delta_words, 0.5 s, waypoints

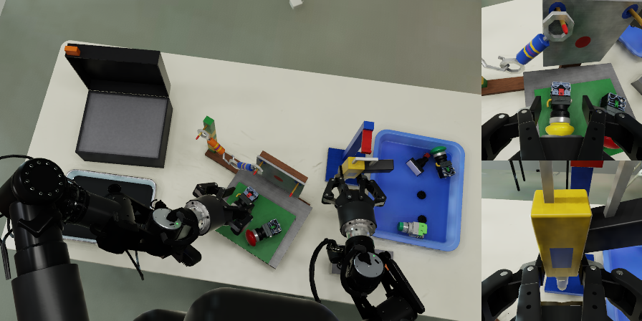R 249 1021 305, 4 44 89, 100 0 -5, 37. L 0 1030 242, 55 73 40, 71 -15 -69, 58. Camera 1154, 0 95 31, 100 0 0

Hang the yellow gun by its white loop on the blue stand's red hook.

R right 5 up 2 away 34 tipaway 1 cw 1 tipleft 1 close 37 L right 0 open 1
